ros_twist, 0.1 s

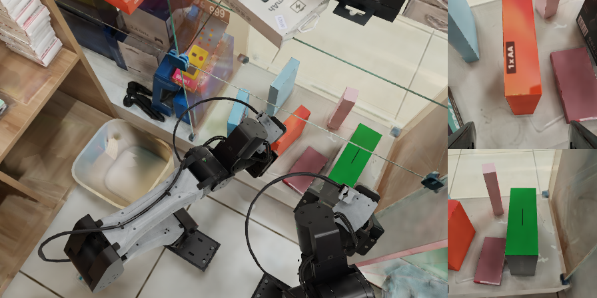R 193 -114 317, 85 0 -53, -1 -100 -1, 98. L 271 84 174, 69 -20 -70, -27 -96 0, 59. Camera -73 -11 1065, 30 18 -94, 51 -86 0

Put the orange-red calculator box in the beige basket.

right_twist: {linear: {x: 0.000, y: 0.000, z: 0.000}, angular: {x: 0.00, y: 0.00, z: 0.00}}
right_gripper: {position: 0.098}
left_twist: {linear: {x: 0.017, y: -0.015, z: -0.036}, angular: {x: 0.02, y: 0.13, z: 0.02}}
left_gripper: {position: 0.059}
